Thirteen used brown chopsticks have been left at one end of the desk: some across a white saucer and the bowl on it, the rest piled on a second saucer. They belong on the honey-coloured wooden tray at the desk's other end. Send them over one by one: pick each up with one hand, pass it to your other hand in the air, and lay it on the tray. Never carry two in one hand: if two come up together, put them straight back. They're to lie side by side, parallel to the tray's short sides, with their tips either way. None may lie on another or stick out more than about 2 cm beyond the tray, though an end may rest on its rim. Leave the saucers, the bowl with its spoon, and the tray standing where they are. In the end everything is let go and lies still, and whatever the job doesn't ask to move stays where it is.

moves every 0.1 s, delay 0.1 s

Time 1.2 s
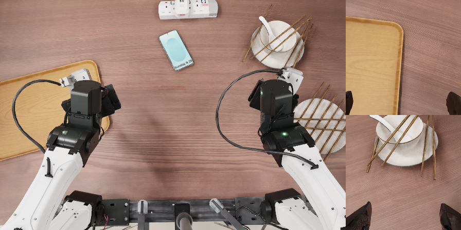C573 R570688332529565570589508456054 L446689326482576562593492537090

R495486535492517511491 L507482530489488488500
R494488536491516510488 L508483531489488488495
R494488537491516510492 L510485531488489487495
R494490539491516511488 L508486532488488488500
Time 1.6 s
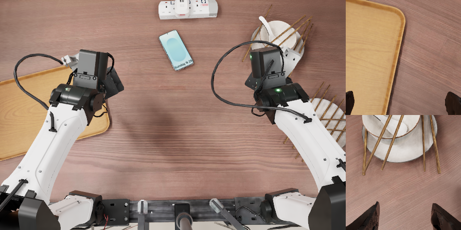C573 R568690340532580551581504442039 L449688332483589542588494548086

R492492540490516511492 L508487532487488488500
R493495542490516511488 L509489533487488488500
R494497543490516511492 L509490534487488488500
R495502541492514510489 L509491533489489489500
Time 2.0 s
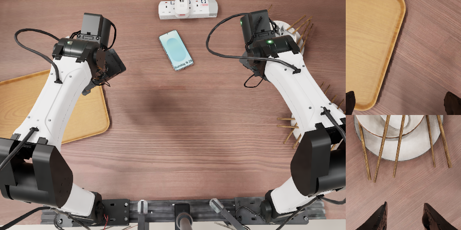C573 R565691351531591529572498431024 L451688339488598518581499558086

R497506536495512509493 L509492531491490490500
R498507530497510507500 L508492526494492491500
R500504522499508505500 L505493521497493493500
R501504518501506503500 L504493519498494495494
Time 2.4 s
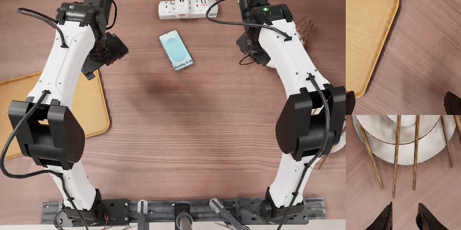C573 R564695358527594520566497425019 L454688345495600506577500564084

R503504513502504502500 L503493518498495496494
R505505512502503501500 L503495518498495496500
R506506510502502500500 L501496516499496496500
R505507511502502500500 L501496515499496497500
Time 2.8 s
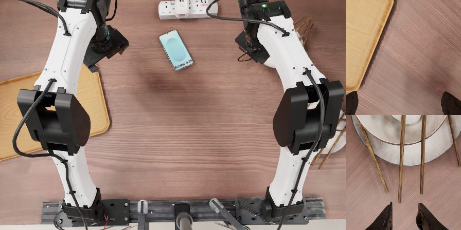C573 R564696359526595520565498424019 L455687348498600500575502566080

R505509510 L501495514499496497500
R506511508 L501496514499496497500
R506510507 L500497512500496498500
R506508505 L499497510501497498500
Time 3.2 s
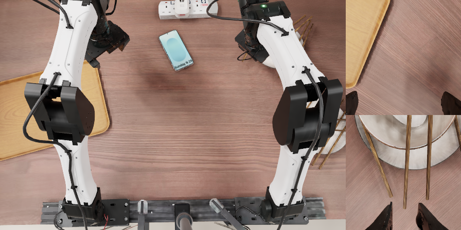C573 R564697360525595521565499424019 L456687350499600496574503567080

R506507503 L499497507502498499500
R506507503 L498496506502498499500
R506507504 L498497506
R506507503 L498496506
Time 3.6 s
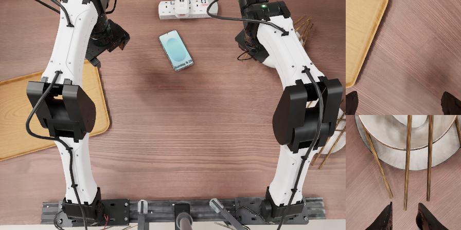C573 R564698361525595521565499424019 L456687351500600496574502567080

R506507503 L498496506
R505507503 L498497506
R506507503 L498497506
R506507503 L498498506
R505507503 L498498506
R505507503 L498497506
R506507503 L497497506
R506507503 L497497506
R507511504 L498497505
R508516505 L498497505
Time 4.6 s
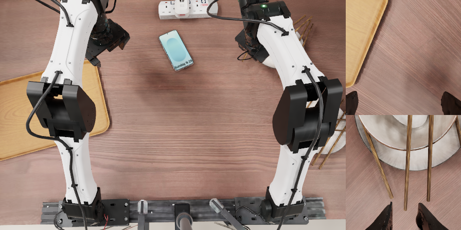C573 R564698361525594521565500424019 L456687351500600496574502567080

R509520504 L498498505
R509521503 L498498505
R508519503 L498498505
R507514503 L498498505
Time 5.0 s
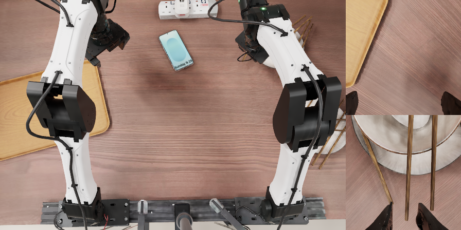C573 R565702362525594521565500424019 L456687351500600496574502567080

R507513503 L498498505
R507515503 L498498505
R507516502 L498498504
R507515501 L499499502
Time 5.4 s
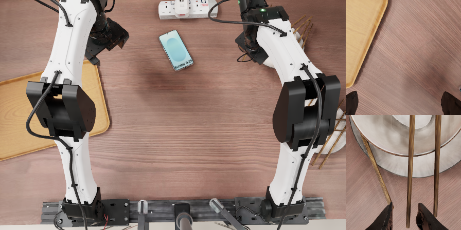C573 R565703362525594522564500423019 L455687352500600498573501569080

R506513501
R506510502
R506509502
R506509502
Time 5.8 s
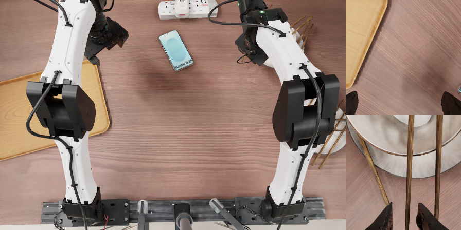C573 R565705362525594521564500423019 L455687352501600498573501569080

R506509502
R506507501
R504504501
R502500501
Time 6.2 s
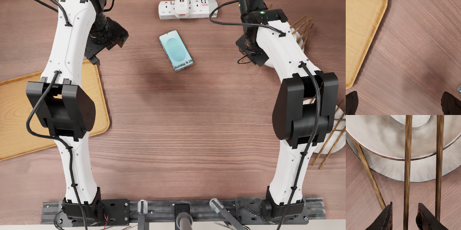C573 R566707362526595520564499423019 L455687352501600498573501569080

hold
hold
R501499501501500499480
R501499501501500499480
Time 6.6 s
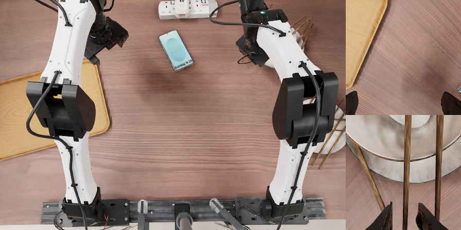C573 R566707362525595520564499423005 L455686352501600498573501569080

R501499500500500499495
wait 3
R498485503502500499497
R496470506505499499497
R494461510507499500497
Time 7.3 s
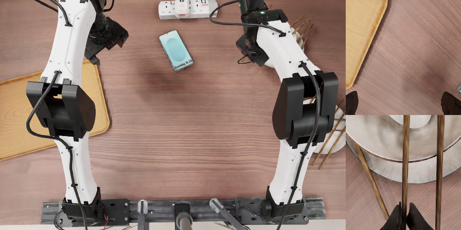C573 R567707362526595519564498423004 L455686352501600498573501569080

R488452510508496500497
R484446505508492500497
R475448497508487500497
R465448493509483500497
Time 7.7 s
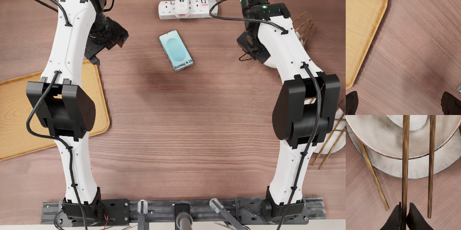C573 R563699361525594521569498427004 L455686352501600498573501569080

R459451487509479501497
R459461480506477500497
R461471476503476500497
R460474478503475500497
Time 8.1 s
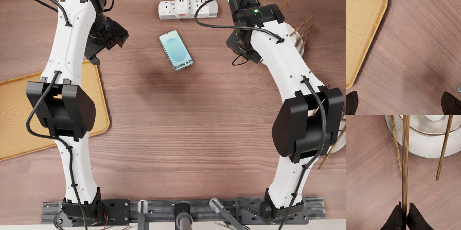C573 R552691355521594528583498444004 L455686352501600498573501569080

R459477477503474501497
R458480477504473502497
R459485476504473502497
R460489475503473502497
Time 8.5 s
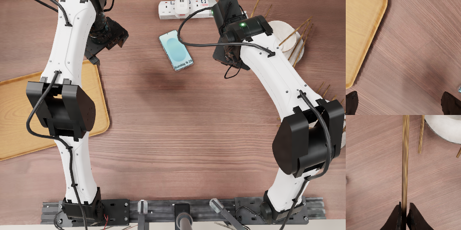C573 R542690349514594532593498464004 L455686352501600498573501569080

R460493475502473501497
R461494475502473502497
R461495475502472502497
R461495475502472502497
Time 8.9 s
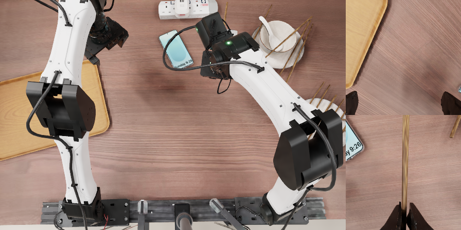C573 R530694340505594533600497493004 L455686352501600498573501569080

R460494475502472503497 L501501499
R460495474502472503497 L502503498
R460495474502472503497 L504505496
R459495473502472503497 L506508492
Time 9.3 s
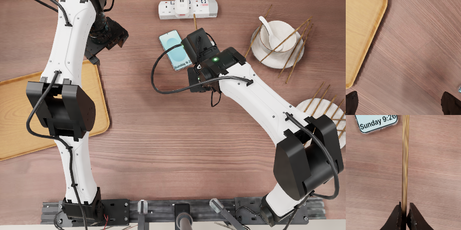C573 R519697333497595532598497520004 L455688352500600497572502569080

R459495473502473504497 L508510489
R458495472501473504497 L509507488
R458495472501474504497 L512502486
R458496472501475504497 L515498485504500500500
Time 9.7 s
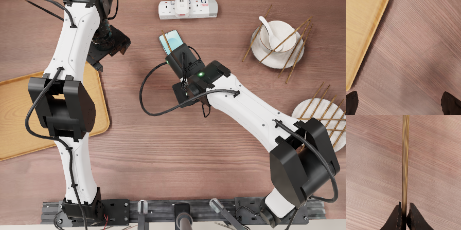C573 R508700325488595529590497544004 L457695349500600494572504569080

R458499471501476504497 L515498484504500500500
R461501472500478504497 L514499484503500500500
R471500478499484503497 L510497487
R474501481499486502497 L509498489503500500500
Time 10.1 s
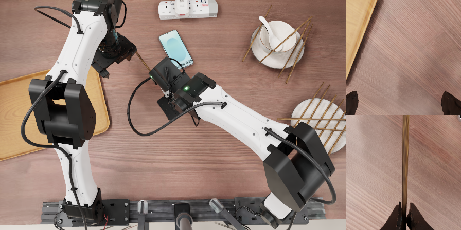C573 R498701318482595527579498561004 L460699346500600494572504569080

R475502483499488502497 L509497490504500499500
R474502483499489503497 L509496489503500499500
R474498484500489504497 L510493492504500499500
R477495486500490504497 L513494493505501499500
